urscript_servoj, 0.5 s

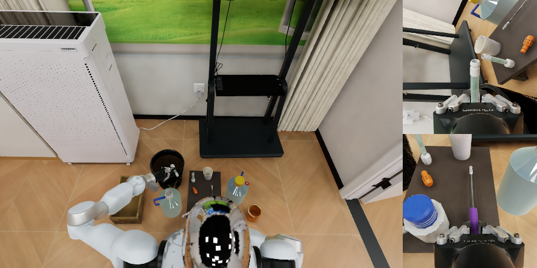R joints -48 62 -47 93 72 -6 62, 387 -54 164, 59 1 -80, 2 -100 0, 16. L joints 21 -33 53 -75 17 -20 -8, 584 200 315, 63 -63 -45, -48 14 -86, 15. Camera -104 36 1549, 63 0 -78, 4 -100 2
servoj([-0.8352, 1.0819, -0.8186, 1.6269, 1.2554, -0.1028, 1.0897]) # right
rq_move(215) # right
servoj([0.3607, -0.5843, 0.9258, -1.3066, 0.2947, -0.3564, -0.1311]) # left
rq_move(218) # left

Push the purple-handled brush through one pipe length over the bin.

servoj([-0.8303, 1.0739, -0.8118, 1.6579, 1.2589, -0.1102, 1.1050]) # right
rq_move(246) # right
rq_move(254) # left
